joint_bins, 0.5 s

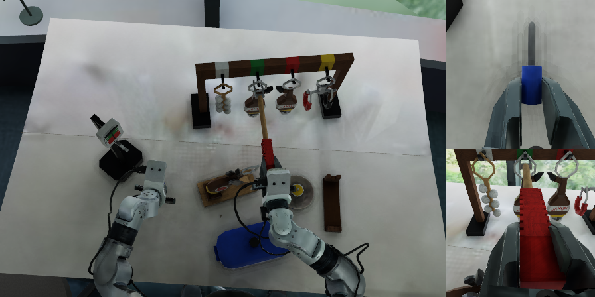R joints -54 -43 33 -21 76 29 -56, 407 -71 219, 97 15 -18, 15 -99 -1, 22. L joints -58 52 -35 22 -86 62 28, 380 211 26, 51 -2 -86, -6 -100 -2, 15. Camera 73 27 1132, 37 1 -93, 6 -100 1

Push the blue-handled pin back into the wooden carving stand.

136 128 130 122 123 125 126 0 225 138 174 36 116 42 175 0
